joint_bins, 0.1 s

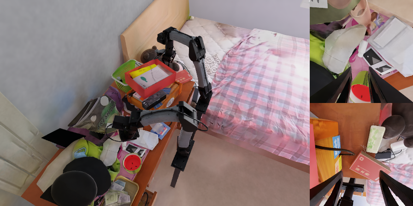R joints -22 118 110 -91 -6 -21, 337 -338 136, -11 15 -98, -3 -99 -15, 72. L joints 20 89 69 -53 2 66, 319 333 122, 29 7 -95, -68 -69 -26, 33. Camera -33 707 1128, 25 -54 -80, -91 -42 0

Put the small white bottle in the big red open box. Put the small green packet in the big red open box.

127 144 135 130 133 135 178 129 132 127 130 128 134 83
